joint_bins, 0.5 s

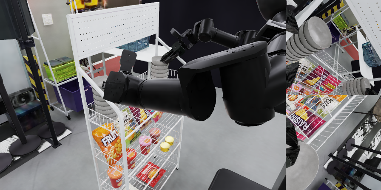R joints -38 -38 32 -96 -17 57 32, 636 -210 187, 61 40 -69, 69 -70 20, 9. L joints -9 89 -30 -101 53 -5 -26, 528 343 257, 67 -59 -45, -74 -60 -31, 60. Camera 7 872 643, 51 -70 -50, -81 -59 0

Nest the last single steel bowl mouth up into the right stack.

128 128 129 129 129 127 128 97 128 128 128 128 128 128 128 171
